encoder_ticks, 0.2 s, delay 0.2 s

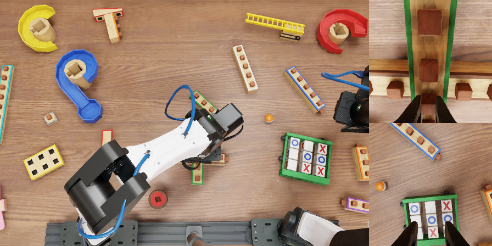R joints -21 78 73 -68 -1 -2, 270 -354 220, 29 -9 -95, -33 -95 0, 24. L joints -52 108 71 -54 0 -50, 205 -13 62, -1 0 -100, -4 -100 0, 13. Camera 26 42 910, 31 -2 -95, -1 -100 2
1806,2933,2881,1269,2034,2023,24,1456,3275,2860,1436,2049,1482,13

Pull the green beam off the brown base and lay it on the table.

1859,2907,2851,1295,1903,2157,24,1501,3180,2879,1400,2114,1496,0
